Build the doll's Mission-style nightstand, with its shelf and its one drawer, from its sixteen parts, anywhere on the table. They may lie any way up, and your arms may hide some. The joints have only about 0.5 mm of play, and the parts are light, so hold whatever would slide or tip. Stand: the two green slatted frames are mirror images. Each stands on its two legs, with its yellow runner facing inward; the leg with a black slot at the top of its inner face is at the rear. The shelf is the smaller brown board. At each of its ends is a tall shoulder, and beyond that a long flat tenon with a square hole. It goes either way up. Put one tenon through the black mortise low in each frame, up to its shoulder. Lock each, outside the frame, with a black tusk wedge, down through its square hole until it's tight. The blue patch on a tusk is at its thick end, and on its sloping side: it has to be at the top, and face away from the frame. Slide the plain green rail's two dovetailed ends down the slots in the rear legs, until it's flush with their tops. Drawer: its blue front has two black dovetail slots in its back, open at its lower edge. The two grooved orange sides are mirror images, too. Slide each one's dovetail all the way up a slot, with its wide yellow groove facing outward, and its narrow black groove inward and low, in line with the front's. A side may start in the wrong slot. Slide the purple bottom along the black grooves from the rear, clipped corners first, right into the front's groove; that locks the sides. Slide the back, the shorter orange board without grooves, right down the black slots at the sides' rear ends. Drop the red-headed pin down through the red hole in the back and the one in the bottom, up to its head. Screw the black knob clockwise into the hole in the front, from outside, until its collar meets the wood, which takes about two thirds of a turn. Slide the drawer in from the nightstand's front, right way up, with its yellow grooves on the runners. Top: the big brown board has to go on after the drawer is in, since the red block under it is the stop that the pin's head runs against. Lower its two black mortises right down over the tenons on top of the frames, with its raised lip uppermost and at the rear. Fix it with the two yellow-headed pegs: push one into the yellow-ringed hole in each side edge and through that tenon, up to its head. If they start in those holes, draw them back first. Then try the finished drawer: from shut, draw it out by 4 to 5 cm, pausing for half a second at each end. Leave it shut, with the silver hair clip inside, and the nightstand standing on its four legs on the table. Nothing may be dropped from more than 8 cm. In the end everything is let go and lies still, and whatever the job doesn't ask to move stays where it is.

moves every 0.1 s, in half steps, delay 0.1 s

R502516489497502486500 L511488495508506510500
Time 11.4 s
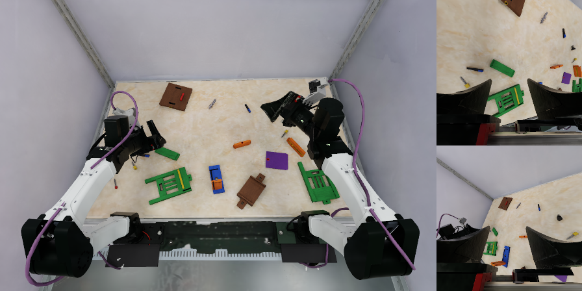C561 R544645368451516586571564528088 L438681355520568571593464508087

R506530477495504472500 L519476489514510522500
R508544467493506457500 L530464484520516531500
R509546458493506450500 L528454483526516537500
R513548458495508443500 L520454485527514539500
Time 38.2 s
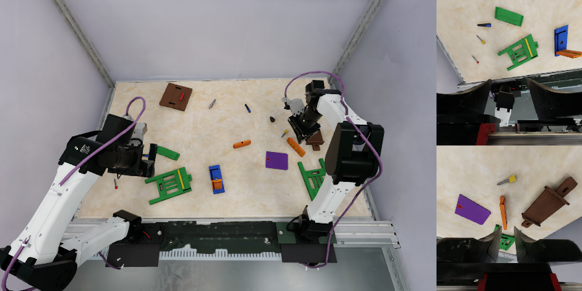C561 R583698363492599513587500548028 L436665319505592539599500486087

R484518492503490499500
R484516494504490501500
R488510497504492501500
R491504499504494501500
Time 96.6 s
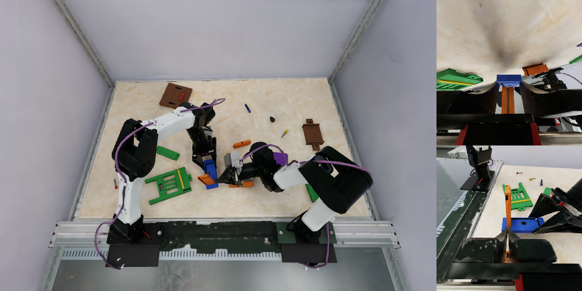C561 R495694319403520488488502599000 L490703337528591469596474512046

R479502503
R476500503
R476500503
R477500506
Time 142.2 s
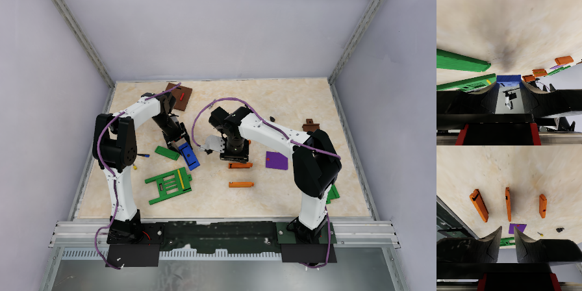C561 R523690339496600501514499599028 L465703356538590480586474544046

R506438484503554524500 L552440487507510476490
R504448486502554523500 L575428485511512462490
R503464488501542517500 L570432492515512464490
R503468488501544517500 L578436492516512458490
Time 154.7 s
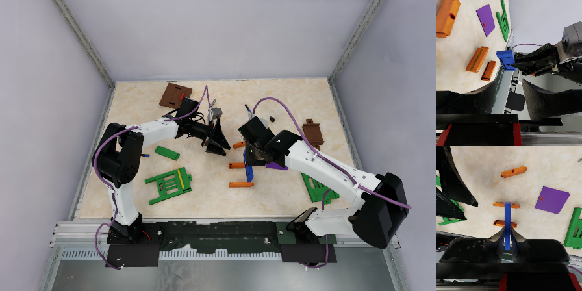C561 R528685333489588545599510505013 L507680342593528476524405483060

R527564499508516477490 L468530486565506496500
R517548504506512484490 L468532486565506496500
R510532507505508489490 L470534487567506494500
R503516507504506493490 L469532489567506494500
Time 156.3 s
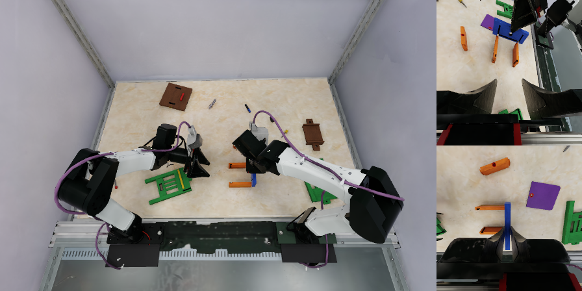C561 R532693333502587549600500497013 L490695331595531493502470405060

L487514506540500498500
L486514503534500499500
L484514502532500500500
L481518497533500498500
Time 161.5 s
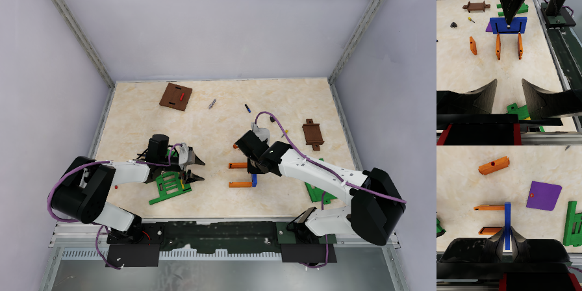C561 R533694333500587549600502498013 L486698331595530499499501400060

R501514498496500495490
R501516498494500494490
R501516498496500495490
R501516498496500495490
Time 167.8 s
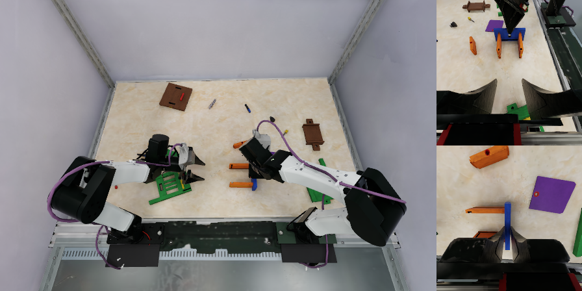C561 R533702332496587550600506499013 L486698331595530499499501400060

R491512499
R494508498
R494504498
R496504499
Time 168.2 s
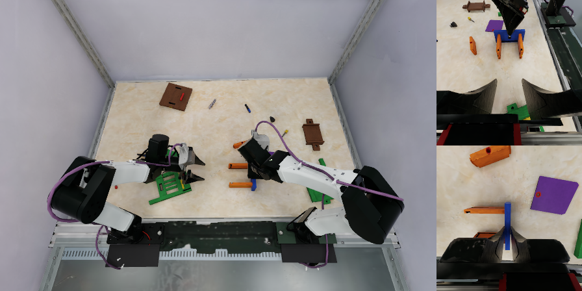C561 R533704332496587550600505500013 L486698331595530499499501400060

R497504498
R497504498
R497504498
R497504498
R497504498
R497504498
R497504498
R497504498
R498502499
R500500500500500500490
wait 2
R500502500500500500515
R500502500500500500515
R500500500500500500513
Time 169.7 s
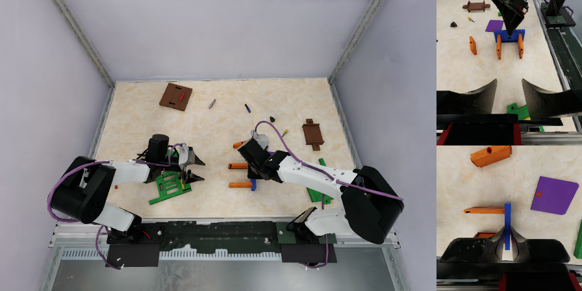C561 R532704332495587550600505500025 L486698331595530499499501400060

R503496499
R503492499
R503492499
R503494499
R503484499
R504474498
R504460498
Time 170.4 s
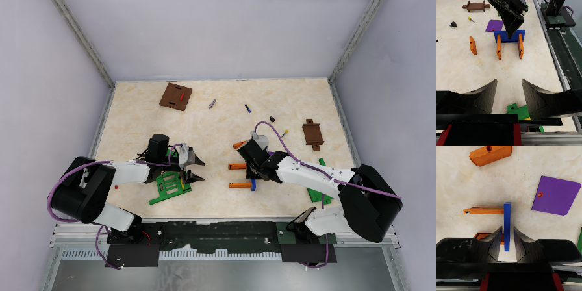C561 R533704332496587549600505500026 L486698331595530499499501400060

R500446500
R497436505
R498436503
R500456500
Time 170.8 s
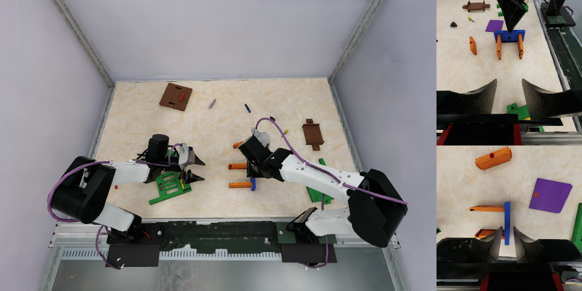C561 R533698332495587550600505500026 L486698331595530499499501400060

R502472497
R503486495
R501488498
R497486501
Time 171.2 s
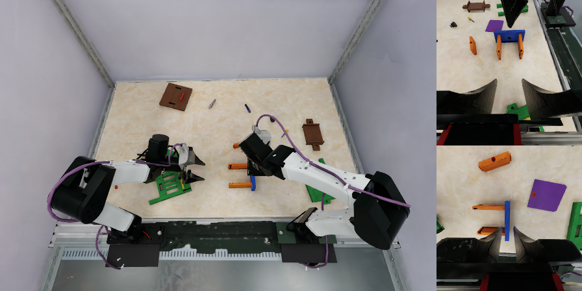C561 R533696332496587549600504500026 L486698331595530499499501400060

R496486502
R495486504
R497488505
R498492503
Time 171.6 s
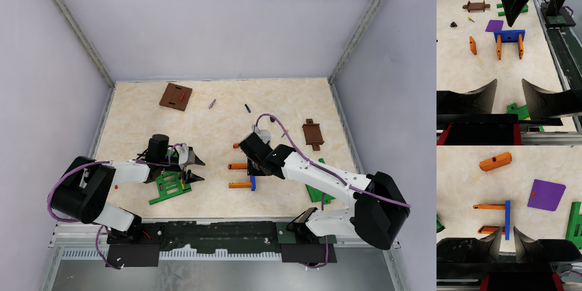C561 R533695332496587549600505501026 L486698331595530499499501400060

hold
hold
hold
R505480496 L507476500499500502528
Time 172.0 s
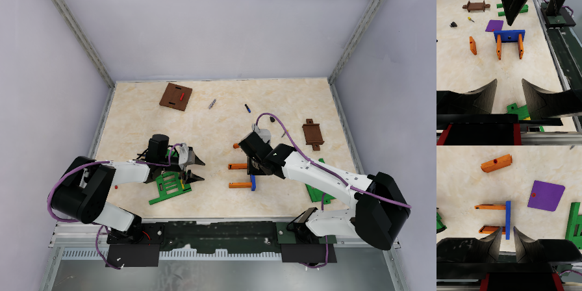C561 R533694332495587549600505501026 L486698331595530499499501400060

R510458492 L516452501499500502528
R521428480 L548428511498502506520
R533410469 L583410527501504510500
R543416457 L599426535499502516500
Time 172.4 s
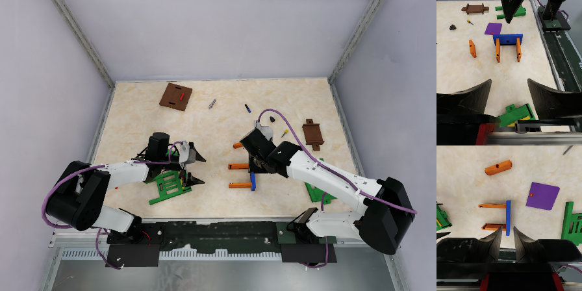C561 R534684331493585552600507501026 L491690331595530496495501400088

R551432450493502493500 L595456535494496520500
R551450450489502491500 L580490532489492524500
R552458448489502488500 L577508532489492527500
R553458449492502490500 L582504536495492526500
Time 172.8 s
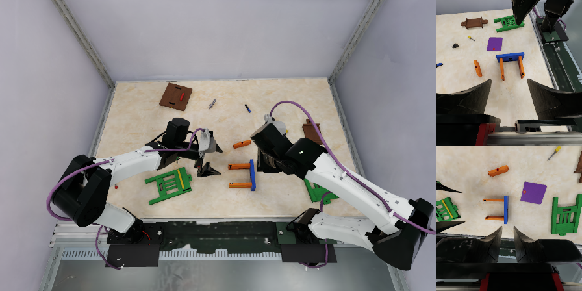C561 R538672326492585552600508501026 L504684334593535491491500400088

R552456451493502493500 L585498538499494523500
R554454452494502494500 L588500537500494522500
R553454454494502491500 L588506537502494523500
R551458452494502491500 L585510535503494521500
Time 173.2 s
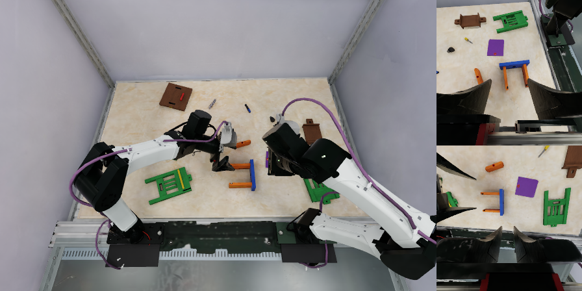C561 R545662319492585552600509501026 L519684338589544489488498401088

R539478466492502490500 L586516534504496522500
R526496479494502491500 L586518534504496522500
R516510491494502491500 L584520532505496521500
R508512498496502492500 L583526531507498522500
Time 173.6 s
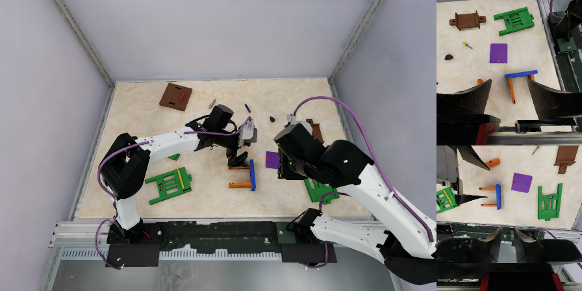C561 R549658314493586551600508501026 L531686342585551487487497401088

R506510502496502495500 L582532529508498520500
R505510503496502495500 L579534529508498520500
R502508504496502495500 L570542525509500518500
R501508503 L556544521510500517500
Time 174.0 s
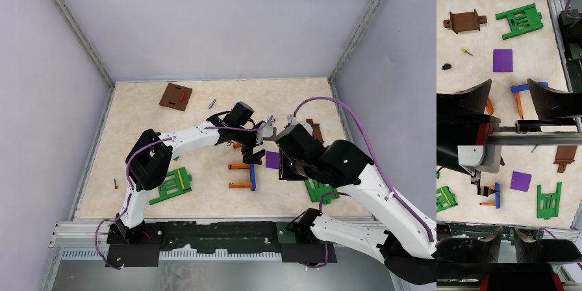C561 R550658314493586550600507501026 L544691345581557486485496401088

R502506501 L545542518513500513500
R503504502 L537534517512498511500
L530520516512498508500
L524514514511498505500
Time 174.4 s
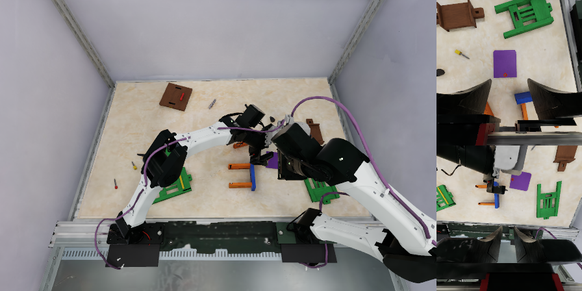C561 R550659314495587549600505501026 L550699347577563485484496401088

L521512512511498502500
L519514511511498502500
L519516511512500501500
L522516510512500501500
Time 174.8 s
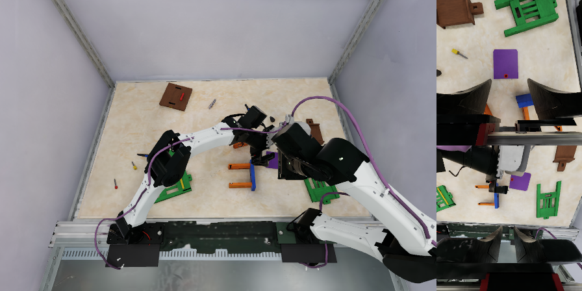C561 R550659314495587549600505501026 L550701347576564485485495401088

L524512511513500499500
L525508512514500497500
L526500515514498497500
L526492515515498496500
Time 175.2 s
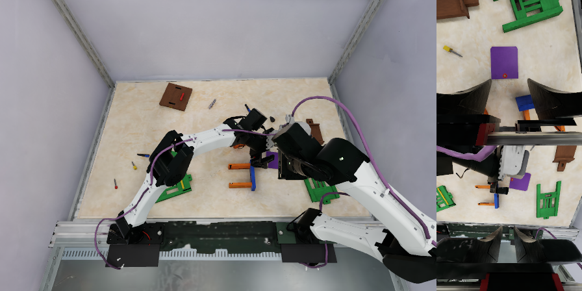C561 R550659314495587549600505501026 L550705347574565484484494401088

L525488517515498496500
L526486515515498496500
L526486515513498494500
L526486515513498494500
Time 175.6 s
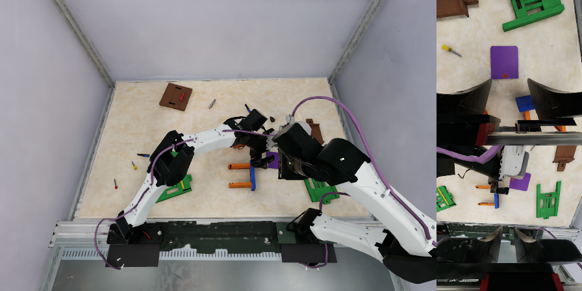C561 R550659314495587549600505501026 L550705347574566485485495401088

L523488513513500494500
L513494509509500497500
L506500506
L501502506
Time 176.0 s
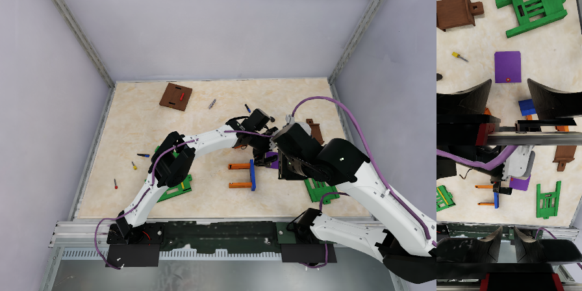C561 R550659314495587549600505501026 L553703348575565488484501401088

L498502503
hold
hold
hold
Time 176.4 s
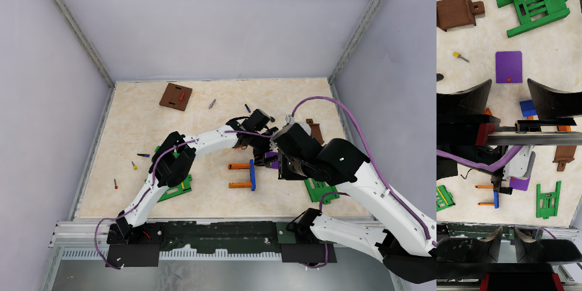C561 R550659314495587549600505501026 L554704349575565489484501401088

L497510501
L498518503
L498524503
L494528501
L493530500
L491530499
